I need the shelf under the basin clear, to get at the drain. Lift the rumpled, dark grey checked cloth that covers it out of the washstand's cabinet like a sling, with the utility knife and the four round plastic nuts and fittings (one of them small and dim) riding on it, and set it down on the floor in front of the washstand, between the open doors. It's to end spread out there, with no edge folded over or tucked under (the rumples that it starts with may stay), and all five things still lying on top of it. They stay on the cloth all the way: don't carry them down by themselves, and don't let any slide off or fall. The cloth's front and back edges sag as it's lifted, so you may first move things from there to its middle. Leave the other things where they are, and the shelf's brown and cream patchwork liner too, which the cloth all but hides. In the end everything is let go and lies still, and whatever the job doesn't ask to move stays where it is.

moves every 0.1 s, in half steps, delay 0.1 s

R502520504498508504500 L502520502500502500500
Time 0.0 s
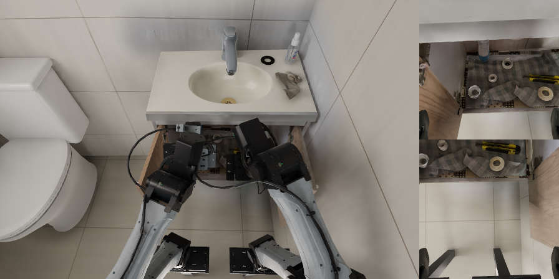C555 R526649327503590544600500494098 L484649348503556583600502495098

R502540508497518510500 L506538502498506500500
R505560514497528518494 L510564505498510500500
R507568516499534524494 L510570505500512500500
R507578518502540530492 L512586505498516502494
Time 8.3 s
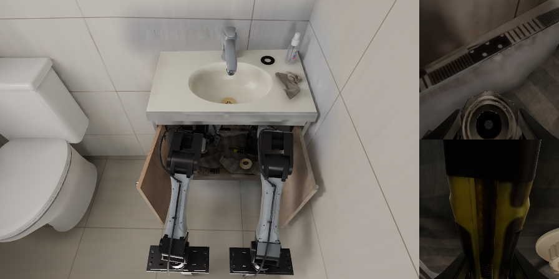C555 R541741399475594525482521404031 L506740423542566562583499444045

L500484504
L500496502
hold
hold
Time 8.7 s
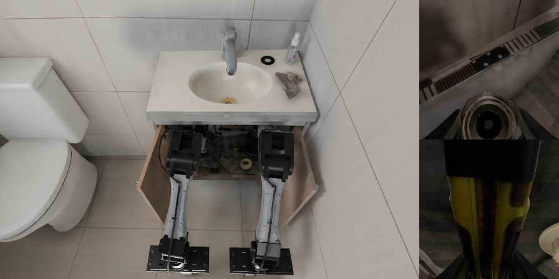C555 R541740399475593525482521404031 L506737424543565563583500444045

hold
L498504498
L498504498
L498504496
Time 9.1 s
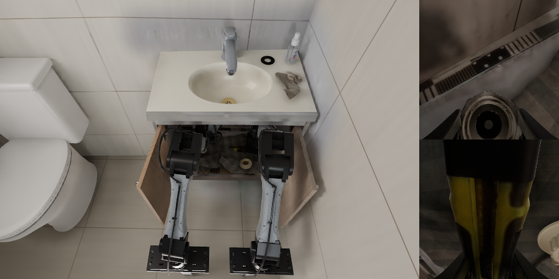C555 R541740399475593526482522404031 L506737424543564564583500444045

L498506496
L498504496
L500506496
L498506496
R480502495496496500490 L515504475
R466504492494490500490 L530504460496500502500
R466502494494490500490 L532504460494500502500
R466506496496490500490 L532498466
R464510502498490498490 L521496473
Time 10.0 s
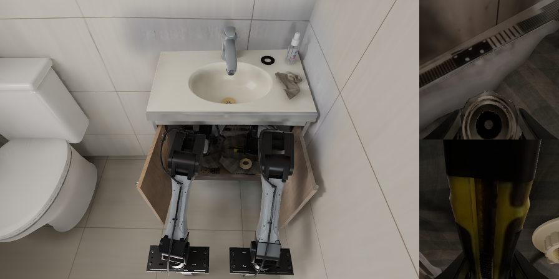C555 R541740398475594524482520404031 L511738419544565562582499443045

R462512502498490498490 L515500473498496504500
R460514502498490498490 L513504475496496504500
R460514502496490498490 L507502484498496504500
R460520500496490498490 L503506490
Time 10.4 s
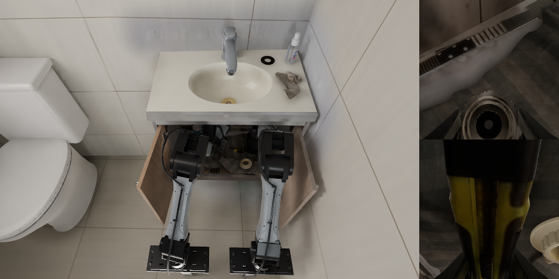C555 R541740398475594523482519404031 L514737415544566561582498443045

R462526502498490498490 L500510494
R462526502498488498490 L498516494
R460526500496488498490 L498522494
R470526498496492498490 L498530492
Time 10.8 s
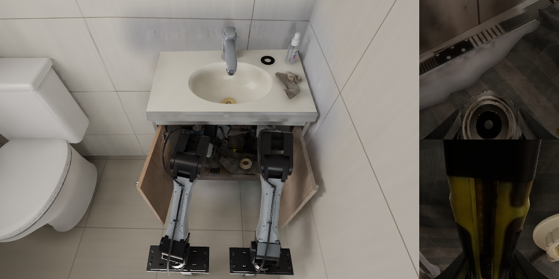C555 R539740398474594524483520403031 L515737415544565562582499443045

R478526499496494498490 L497532490496498504500
R482526497494494498490 L497536488494498504500
R484526497494494498490 L497538486492498504500
R484524499496494498490 L497538486492498504500
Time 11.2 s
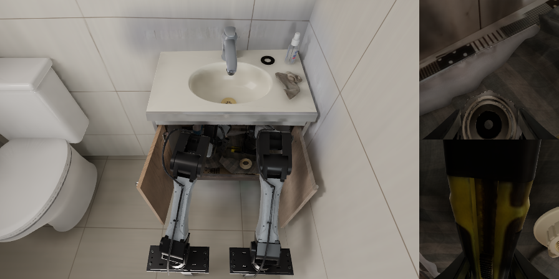C555 R537741398474594524484520403031 L515736415544564563582500443045

R488522499 L497538486492498504500
R500500500500500500490 L500500500500500500500
R500500500
R506500500
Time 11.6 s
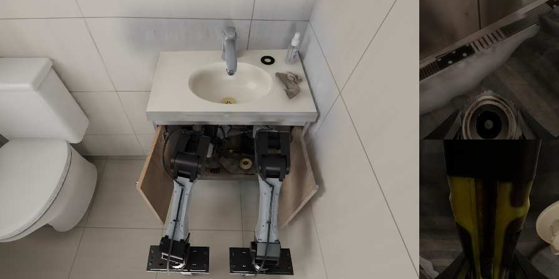C555 R535741398473594523486520403031 L515736415544564563582500443045

R510500499
R510500499
R510504497 L498508498
R510506497 L498514496498500500500
R510510495498502500490 L498522494496500502500
R508512494 L495528490494500502500
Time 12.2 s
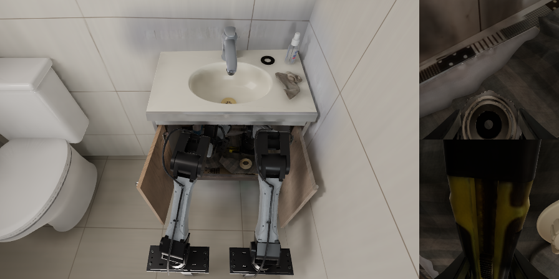C555 R535741399473594523486520403031 L515736416544563564582500443045

R508516492496502500490 L495534488492500502500
R509518489 L493540488492500502500
R510518491 L495540488492500502500
R509518489494502500490 L495538488492500502500
R509518489494502500490 L495530490492500502500
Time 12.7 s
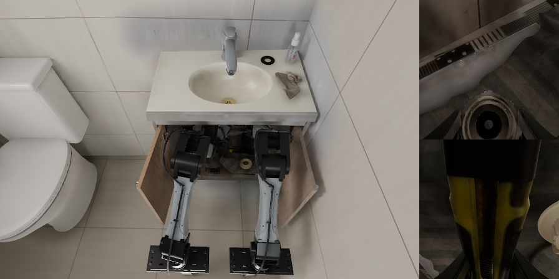C555 R535741399473593523486520403031 L515737415544564563582500443045

R510518491 L495526490494500502500
R510518491 L495526490494500502500
R508518492 L496526492494500502500
R504512492 L496524492
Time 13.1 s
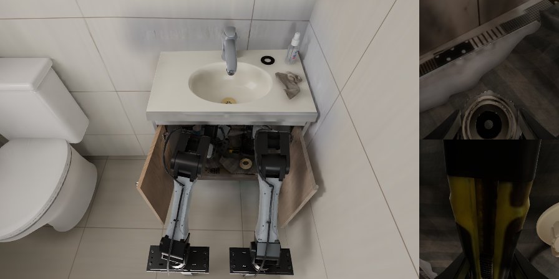C555 R535742398473594522486519403031 L515738415544564563582499443045

R502506496 L496518494
L498506498
hold
hold
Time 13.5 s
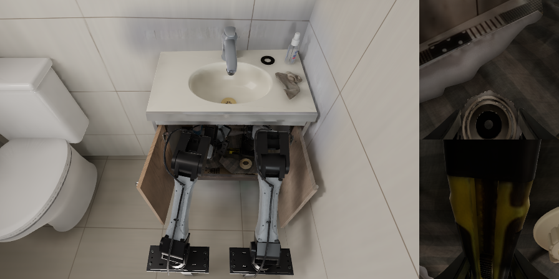C555 R535743398473594522486519403031 L515741414543566562583499444045

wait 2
R502500500500500500519 L500500500500500500515
R502500500500500500519 L500500500500500500515
R502500500500500500513 L500500500500500500509
hold
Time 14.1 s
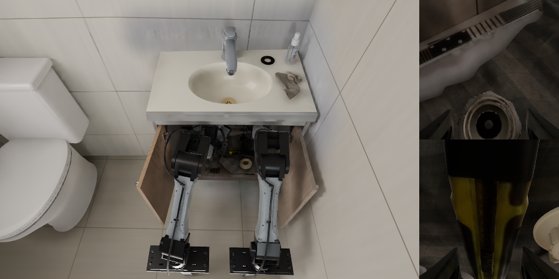C555 R535743398473594522486519403049 L515741414543566561583498444059

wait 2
R502478508506500500500 L502480506504500500500
R501458516510500499500 L505460512508500498500
R501460514510500499500 L505462512508500498500
R501460514510500499500 L505462512508500498500
R501460512508500500500 L503462512508500498500
R501460512508500500500 L503462512508500498500
R501460514510500499500 L503462512508500498500
R501460516510500499500 L505462512508500498500
R501462512508500500500 L503466510506500498500
R500472508506500500500 L502476508
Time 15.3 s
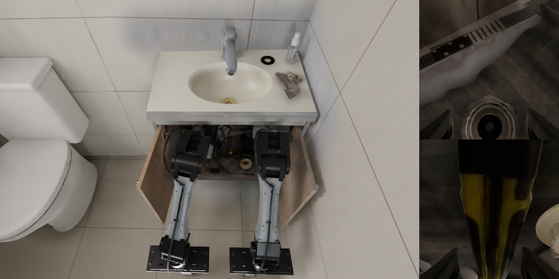C555 R536741399473594523486520403049 L515738414544565562582499443059

R500478508 L502490504
R500480508
R500480508
R500480508
R500480508
R500480508
R500482508
R500482508
R500482508
R500482508
R500482508
R500482508
R500484508
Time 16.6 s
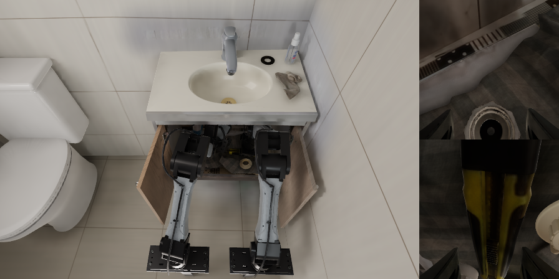C555 R536741398473594523486520403049 L515736415544564563582499443059

R500500500500500500500 L500500500
R500500500
R500510498
R500508500
R500504494512498499500 L485498491500494500500
R500500500500500500500 L500500500500500500500
R500500500500500500500 L500500500
R501506518
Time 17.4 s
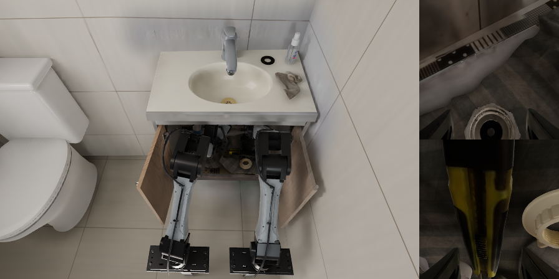C555 R535740396473594522486518403049 L515736415544564563583499444059

R501508516
R501510510
R500512508
R500514506
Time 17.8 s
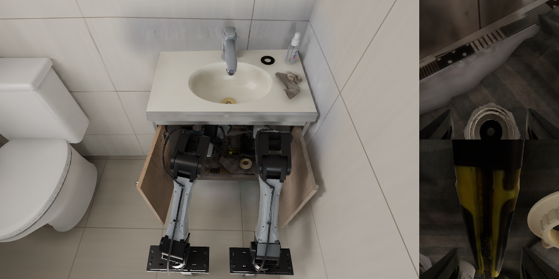C555 R535740397473594523486520403049 L515736415544564563583499444059

R500516504
R500526506
R500526506
R500526502
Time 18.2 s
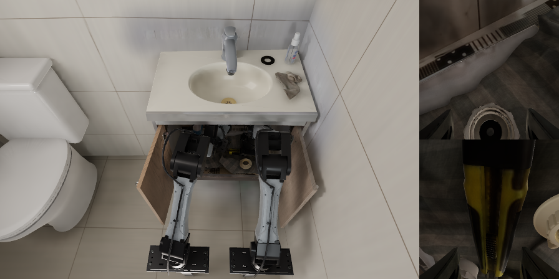C555 R536739398473593525486522403049 L515736415544564563583499444059

R500526502
R500526502
R500532500498500500505
R500538500500500500505
R500540496
R499538486498500500500
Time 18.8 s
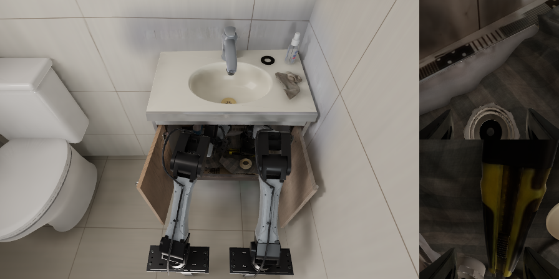C555 R536739400474592528486525404054 L515736415544564563582499443059

R497536482500500500500
R499540476
R498552468488500501500
R498560466486500501500
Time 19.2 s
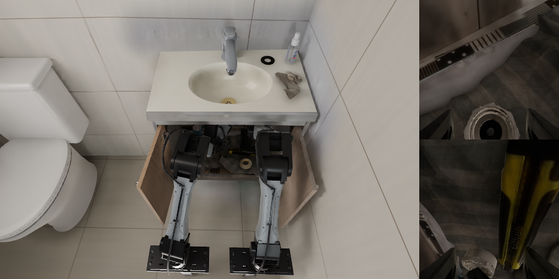C555 R536736403474590535486532406054 L515736415544564563582499443059

R496560466486500501500
R496562466484500501500
R496560468484500501500
R499554474486500501500
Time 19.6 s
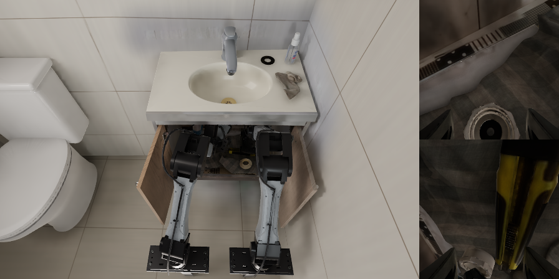C555 R536736402474590535486532406054 L515736415544564563582499443059

R499552476486500501500
R499546480488500501500
R499534484492500500500
R500516492
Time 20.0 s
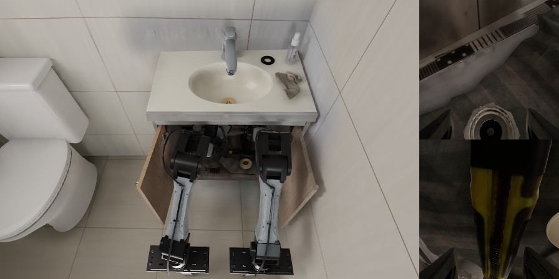C555 R536741399474592530486528405054 L515736415544564563582499443059

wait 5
R500482508504500500500
R501466512508500500500
R501466510508500500500
R501466510508500500500
R501468510508500500500
R501468510508500500500
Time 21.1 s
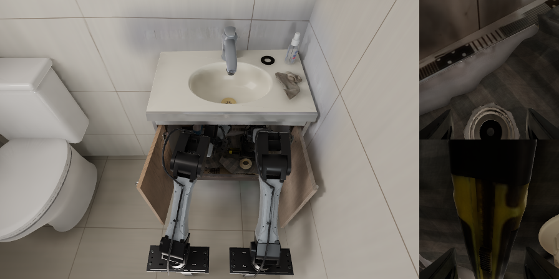C555 R536743399474592530486527405054 L515736415544564563582499443059

R501468510508500500500
R501468510508500500500
R501470510506500500500
R500478508
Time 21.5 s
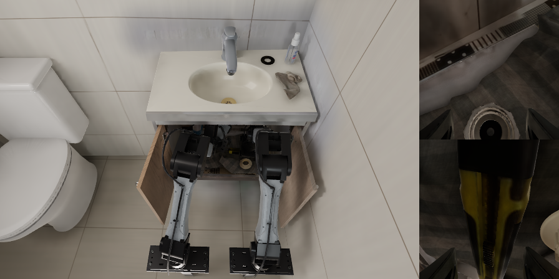C555 R536741399474591531486529405054 L515736415544564563582499443059

R500492502
hold
hold
R500488496514498497500 L484490491500492500500
R500478492528496495500 L469482482500486500500
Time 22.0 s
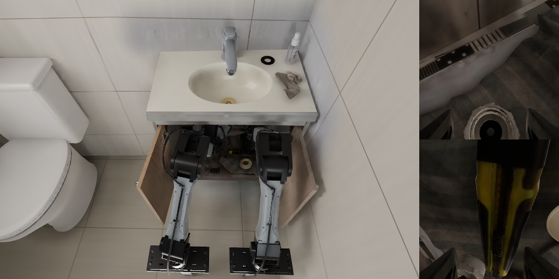C555 R536739400474590534486531406054 L515736415544564563582499443059

R501470480537486480500 L444476463496470502500
R503468472540478468500 L421478450492454502500
R506482460529458450500 L399490439488434505500
R507496450517442435500 L384500432486418505500
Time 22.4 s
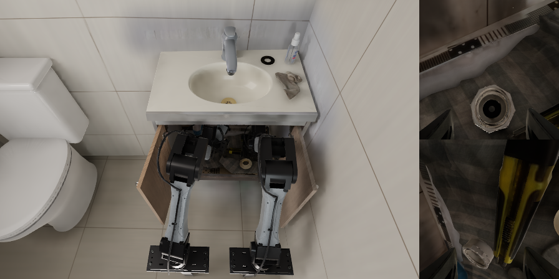C555 R537732398479582553496553415054 L510731409537565567588499452059

R505504450520424427500 L378510428484406503500
R505502452530410424500 L378512428486398503500
R507508450526406427500 L384514432486396501500
R507514448518406429500 L392514436488396501500
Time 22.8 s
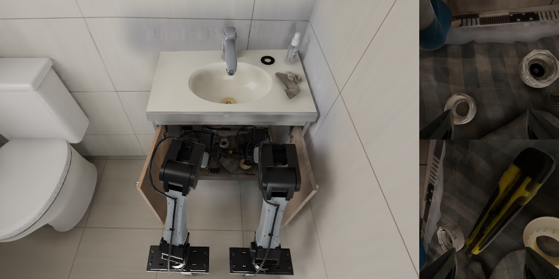C555 R538730390485580558542558430054 L494730399506571570600499492059

R508518454512408423500 L397514441490398499505
R512518457512408419500 L401512445494398498505
R510518465512410419500 L414504460500408498500
R511520471510412421500 L429494480508418500500
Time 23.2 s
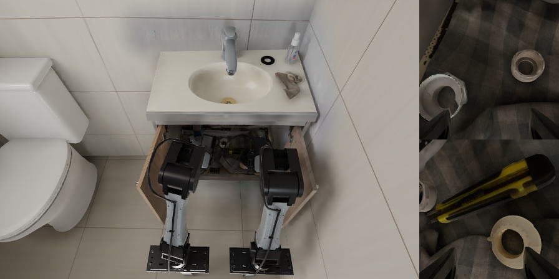C555 R538732383487581557585539464054 L480734388475580555593503537064

R509520478508420429500 L445496491510434499500
R507518484507426440500 L453506490508448502500
R503512490504448458500 L466514492506464504500
R504508494501468476500 L471520489502476506500
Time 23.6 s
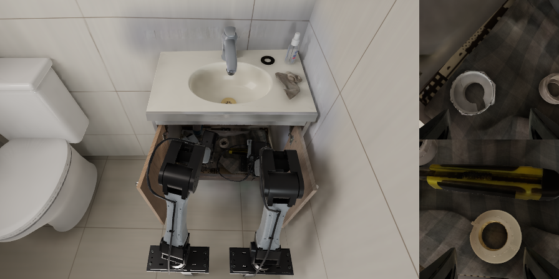C555 R538734379490582556599510503054 L474731387463579549579500561064

R504508496499484488500 L475524487498484506500
R502508496500492494500 L477526487496488508500
R502508496 L477526487494490508500
R502508496 L477526487494490508500
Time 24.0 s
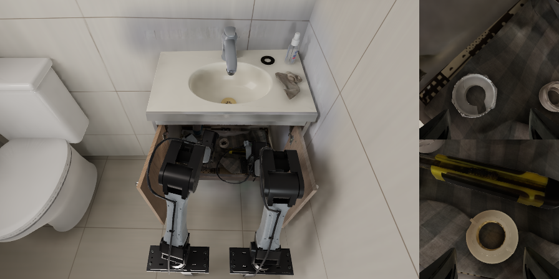C555 R539734379491582556599503513054 L474731387461578548576498565064

R502508496 L481520487496492506500
R502508496 L486510493498494504500
R502508496 L492504496
R500506498 L496504496
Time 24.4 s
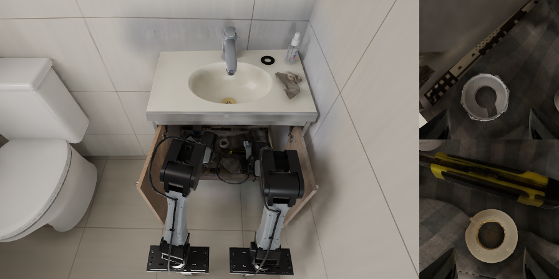C555 R539735379491582556599502514054 L471733386457578546574501568064

R500506498 L498504498
R500506498
R500504498
R500506498
R500506498
R500506498
R500506498
R500506498
R500504498
hold
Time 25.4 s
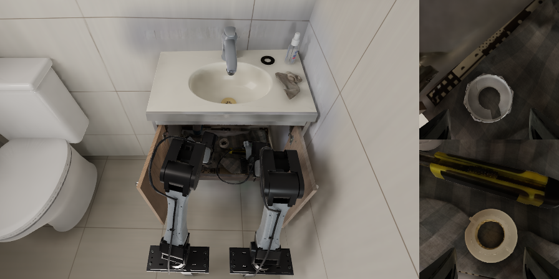C555 R539735379491582556599502514054 L471734386456578545573502568064

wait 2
R499512512500500500508 L494510506
R499518522500500500508 L487518513
R500518530 L483520519
R498504540 L487514521
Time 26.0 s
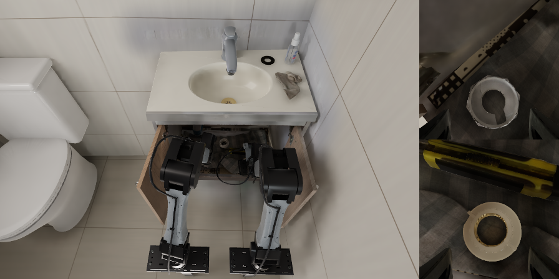C555 R539739378491584553599503513061 L469736386455578544572503569064

R498490540508500500500 L497506520
R498492532506500500500 L503506516502506500500
R497496528506500500500 L505508516502506498500
R495500528506500500500 L503512514
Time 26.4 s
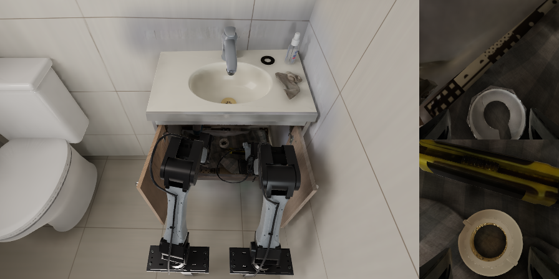C555 R539741381491584554599503513061 L467738388455578544572503570064

R495502528506500500500 L501514514
R496500530506500500500 L501512514
R495494528506500500500 L503506512
R495488524506500500500 L505500512
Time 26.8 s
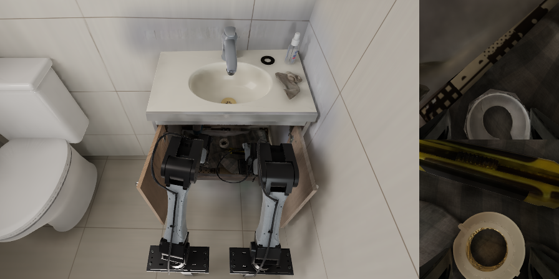C555 R539744382491584554599502513061 L466741388455578543572503569064

R495486522506500500500 L507498512
R495486522506500500500 L507496512
R495486522506500500500 L507498510
R495486522506500500500 L507496510
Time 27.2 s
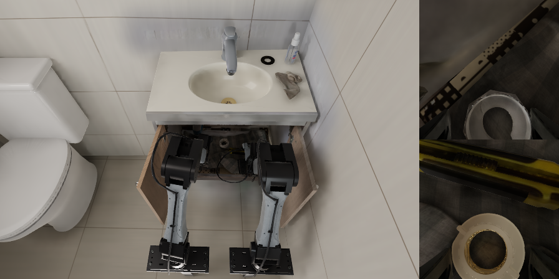C555 R539744382491584554599502513061 L466741388455578544572502569064

R497488518 L504498508
R497494510 L504498504
R496496504
R496498502
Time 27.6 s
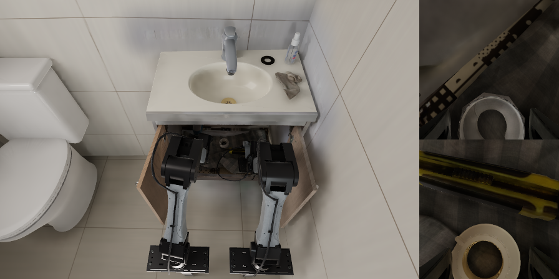C555 R540743384492583555599502512061 L467741389457578545573502568064

R496498502
R496498502
hold
hold
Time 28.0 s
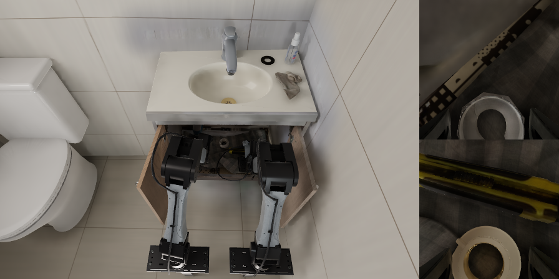C555 R539742385492582556599502513061 L467741389457578545573502568064

hold
hold
hold
hold
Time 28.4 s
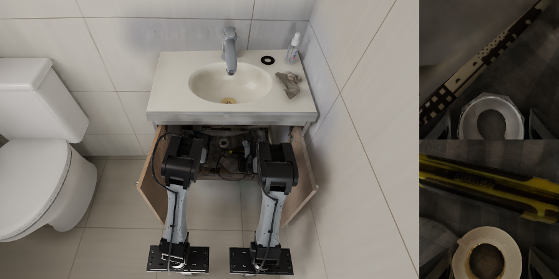C555 R539742385491582556599502513061 L467741389457578545573502568064

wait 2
R500500500500500500468 L500500500500500500473
R500500500500500500468 L500500500500500500473
R502500500500500500485 L500500500500500500487
R502500500500500500490 L500500500500500500493
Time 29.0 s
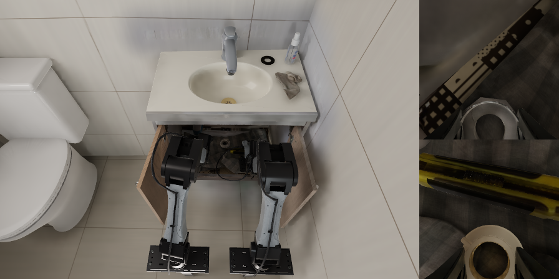C555 R539742385491582556599502513040 L467741389457578545573502568044

R502500500500500500490 L500500500500500500493
R502500500500500500490 L500500500500500500493
R505468512508500500490 L501464514510500499490
R505436526518500499490 L501430528520500499490
R503438524516500499490 L501432526518500499490
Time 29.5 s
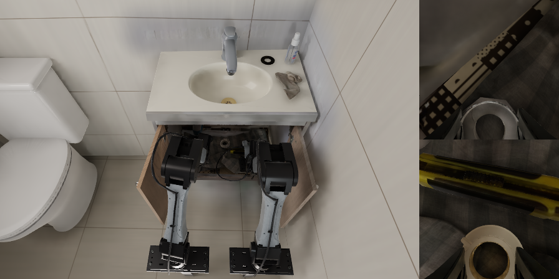C555 R539742385491582556599502513040 L467741390457578546573501568044

R503442522516500499490 L501440520514500501490
R503458516512500499490 L499462510508500502490
R503468512508500500490 L498472506506500502490
R503470510508500500490 L498472506506500502490
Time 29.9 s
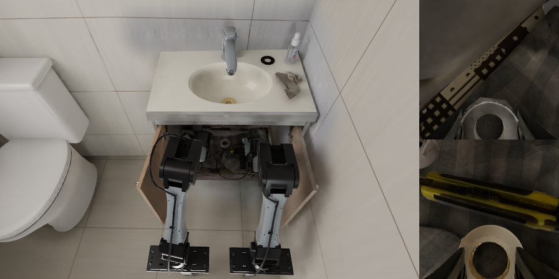C555 R539738387491580559599501513040 L467736392458576549573497568044

R503470510508500500490 L498472506506500502490
R502474508506500500490 L498474506506498502490
R502484504 L496482502
R500494500 L496494500
